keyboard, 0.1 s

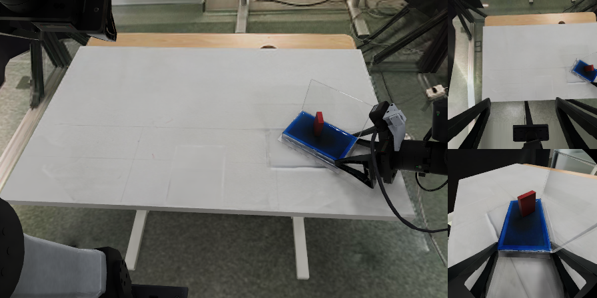R 243 524 381, -76 46 46, 57 12 82, 85. L -204 232 370, 4 87 49, 100 0 -8, 98. Camera 546, -2 80 60, 100 3 0

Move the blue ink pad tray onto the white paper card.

R> r1 w1 z13
